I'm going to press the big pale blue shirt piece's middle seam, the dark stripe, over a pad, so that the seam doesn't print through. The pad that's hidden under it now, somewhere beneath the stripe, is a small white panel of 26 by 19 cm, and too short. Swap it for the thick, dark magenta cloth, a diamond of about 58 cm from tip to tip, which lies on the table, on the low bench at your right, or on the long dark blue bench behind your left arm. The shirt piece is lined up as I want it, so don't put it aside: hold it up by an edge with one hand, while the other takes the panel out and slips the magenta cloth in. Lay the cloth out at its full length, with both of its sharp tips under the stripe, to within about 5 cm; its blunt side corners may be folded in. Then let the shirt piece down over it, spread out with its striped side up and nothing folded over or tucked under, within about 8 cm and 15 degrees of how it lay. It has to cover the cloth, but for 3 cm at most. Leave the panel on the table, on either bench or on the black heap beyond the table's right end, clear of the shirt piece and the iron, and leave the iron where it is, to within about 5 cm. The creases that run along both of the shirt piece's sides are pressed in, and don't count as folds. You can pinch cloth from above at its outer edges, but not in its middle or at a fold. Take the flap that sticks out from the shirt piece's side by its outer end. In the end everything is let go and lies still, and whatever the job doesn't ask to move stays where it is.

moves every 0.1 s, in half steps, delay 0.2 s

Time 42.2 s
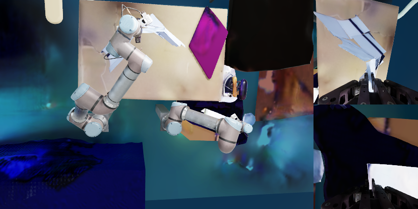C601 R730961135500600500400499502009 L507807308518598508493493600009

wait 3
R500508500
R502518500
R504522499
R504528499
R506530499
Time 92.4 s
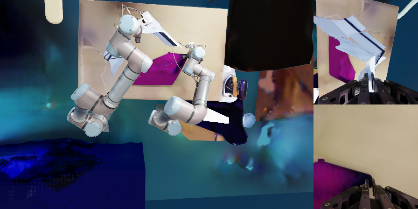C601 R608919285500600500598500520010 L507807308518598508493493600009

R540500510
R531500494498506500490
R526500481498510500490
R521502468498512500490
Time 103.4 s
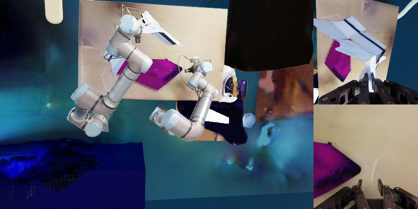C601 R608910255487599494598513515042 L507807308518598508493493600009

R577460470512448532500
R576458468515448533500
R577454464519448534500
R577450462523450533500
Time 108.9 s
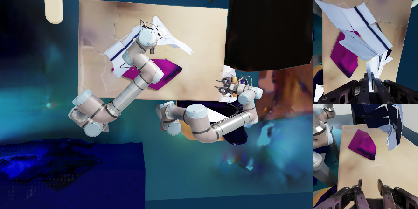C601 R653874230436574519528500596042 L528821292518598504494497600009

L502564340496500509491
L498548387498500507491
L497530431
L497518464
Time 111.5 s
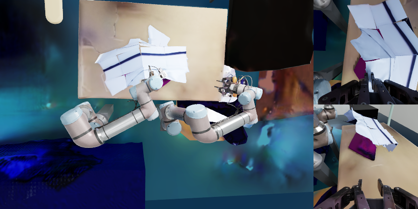C601 R653874230436574519528500596042 L527855236500600500494500600009

hold
hold
hold
hold
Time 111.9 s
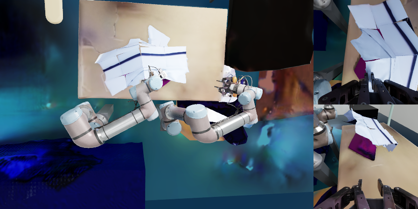C601 R653874230436574519528500596042 L527855235500600500494500600009

L503514489
L507556455
L506610412
L499654374
L486672359
L480652373
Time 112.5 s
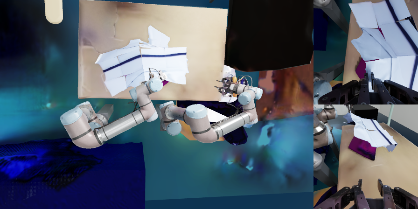C601 R653874230436574519528500596042 L528861231500600500494500600009

L481610410
L486568444
L491536471
L495518487
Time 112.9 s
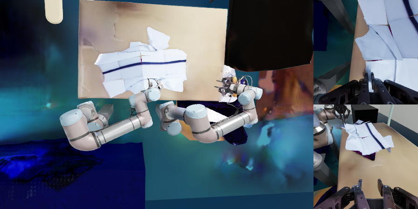C601 R653874230436574519528500596042 L526879216500600500494500600009

L499508494
hold
hold
hold
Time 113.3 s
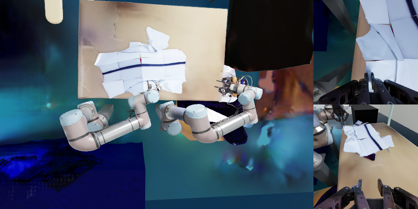C601 R653874230436574519528500596042 L525883213500600500494500600009

hold
hold
hold
hold
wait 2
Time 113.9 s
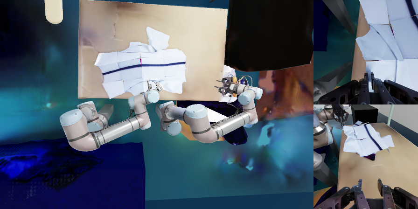C601 R653874230436574519528500596042 L526882213500600500494500600009

hold
hold
hold
hold
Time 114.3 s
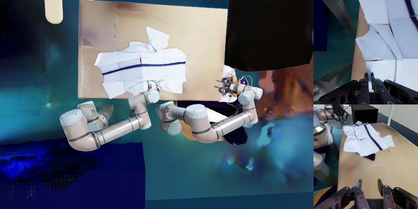C601 R653874230436574519528500596042 L526882213500600500494500600009

hold
hold
hold
hold
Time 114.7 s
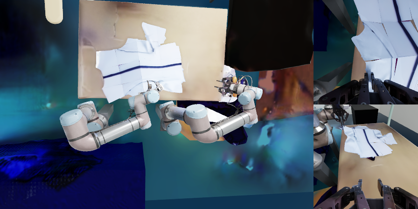C601 R653874230436574519528500596042 L526882213500600500494500600009

hold
hold
hold
hold
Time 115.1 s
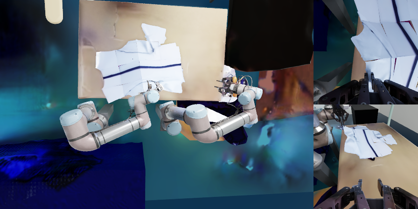C601 R653874230436574519528500596042 L526882213500600500494500600009

L502500500500506500491
L504500499500510500491
L506500499500516500491
L508500498500520500491
L508498500500522500491
L508498500500518500491
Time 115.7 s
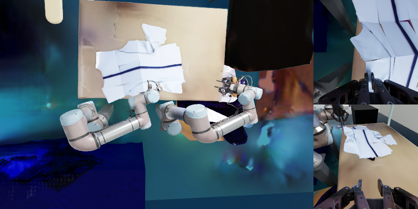C601 R653874230436574519528500596042 L526883213500600500496500600009

L508498500500520500491
L508498500500520500491
L508498500500522500491
L510498499500522500491
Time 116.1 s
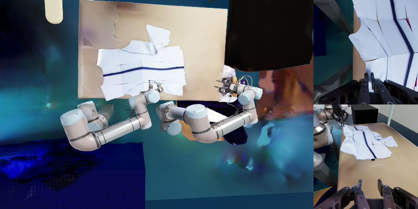C601 R653874230436574519528500596042 L526883213500600500505500600009

L510498499500522500491
L508498500500516500491
L506498499500512500491
L504500499500506500491
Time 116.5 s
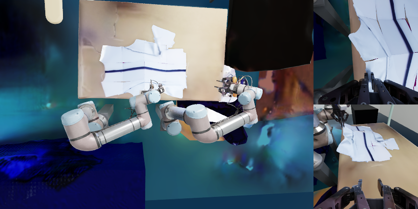C601 R653874230436574519528500596042 L527882213500600500514500599009

hold
hold
hold
hold
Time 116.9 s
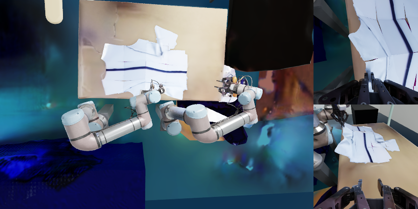C601 R653874230436574519528500596042 L528882213500600500517501598009

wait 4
L503518497500498500491
L510564491500490500491
L515624480500482500491
L512684468500474500491
L504716458500468500491
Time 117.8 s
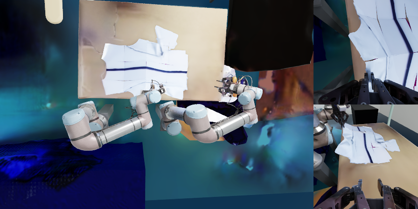C601 R653874230436574519528500596042 L529885213500600500517500599009

L492716454500468500491
L483680459500472500491
L484624471500480500491
L487574481500488502491
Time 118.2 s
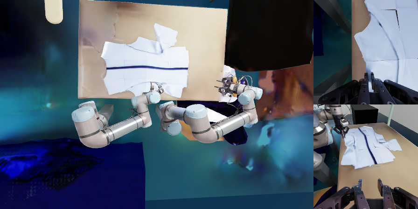C601 R653874230436574519528500596042 L530908208500600500505500600009

L491538490500494502491
L492520494
L495510497
L496506499
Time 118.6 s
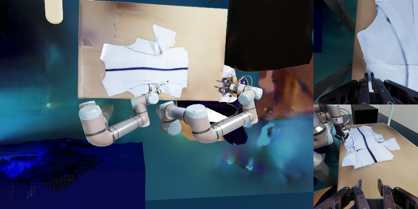C601 R653874230436574519528500596042 L529920206500600500498500600009

L496504499
hold
hold
hold
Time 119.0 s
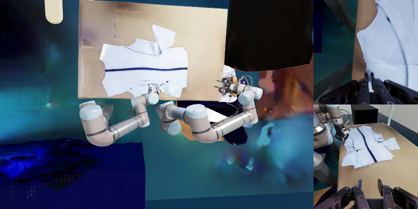C601 R653874230436574519528500596042 L528921205500600500498500600009

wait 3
L502504500
L502510500
L502514500
L502518500
L501514498500500498533
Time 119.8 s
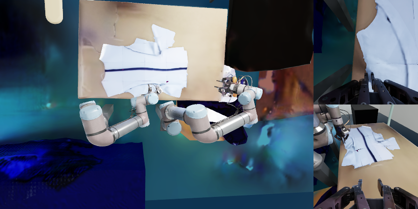C601 R653874230436574519528500596042 L528921205499600500498500600009

L501510498500500500533
L501506498500500500533
L500504498500500500533
L500502500500500500528
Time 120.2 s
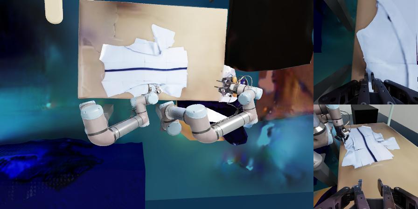C601 R653874230436574519528500596042 L528923205500600500498500600011

L500500500500500500512
hold
hold
hold
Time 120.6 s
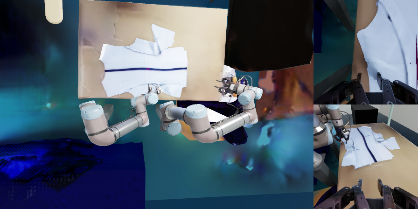C601 R653874230436574519528500596042 L528923205500600500498500600042

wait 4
L502490500
L502478500
L502470500
L502462500
L500470500
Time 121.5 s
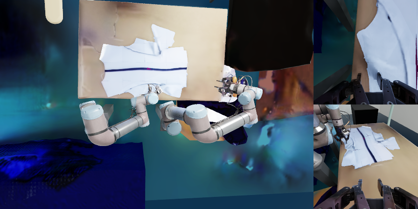C601 R653874230436574519528500596042 L528922205499600500498500600042

L500478500
L500486500
L500492500
L502496500
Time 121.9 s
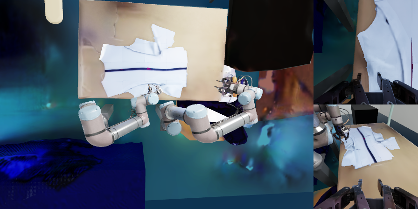C601 R653874230436574519528500596042 L528919205499600500498500600042

L502498500
L502498500
hold
hold
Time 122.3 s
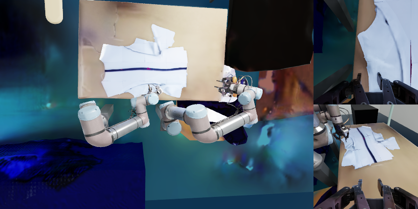C601 R653874230436574519528500596042 L528918205499600500498500600042

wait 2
L494492501
L478466502
L451428502
L418386503500498500500
L380350500
L344326495500496500500
L313316488
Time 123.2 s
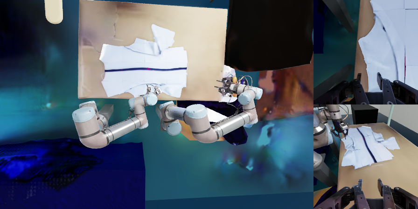C601 R653874230436574519528500596042 L525912205500600500498500600042

L346358488
L330366482500496500500
L318380475
L304388470500496500500
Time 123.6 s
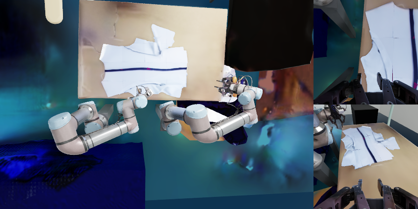C601 R653874230436574519528500596042 L505889204500600500497500600042

L303402466
L324424467500496500500
L363448471
L408470480
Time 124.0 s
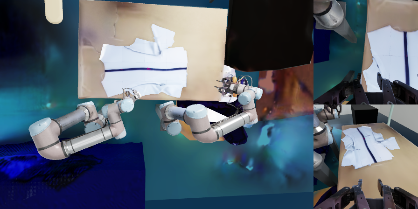C601 R653874230436574519528500596042 L483875201500600500495500600042

L446486489
L472494495
L485498498
L492500500
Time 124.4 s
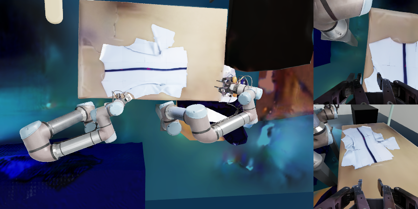C601 R653874230436574519528500596042 L470870198501600500494500600042

L496502499
L496502501
hold
hold
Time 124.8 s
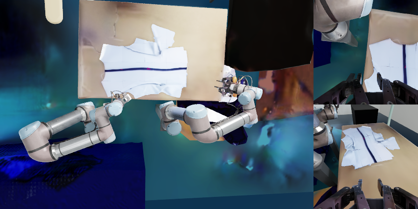C601 R653874230436574519528500596042 L469869198500600500494500600042

hold
hold
hold
hold
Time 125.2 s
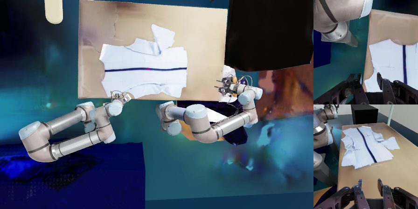C601 R653874230436574519528500596042 L469870198500600500494500600042

hold
hold
hold
hold
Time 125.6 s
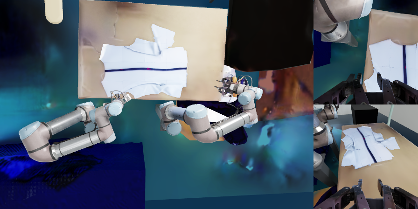C601 R653874230436574519528500596042 L469870198500600500494500600042

hold
hold
hold
hold
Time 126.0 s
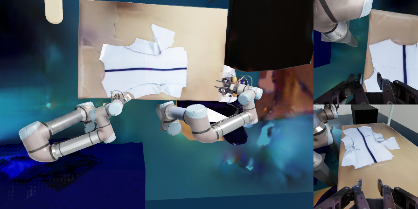C601 R653874230436574519528500596042 L469870198500600500494500600042

done
